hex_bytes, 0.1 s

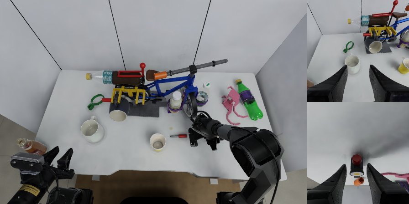R 279 815 260, 50 87 3, -8 1 100, 37. L -295 558 134, 13 49 86, 99 -1 -14, 40. Camera 850, -1 87 49, 100 1 0

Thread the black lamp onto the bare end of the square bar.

7FE7FC8278008008009EF8008008008008008009A1
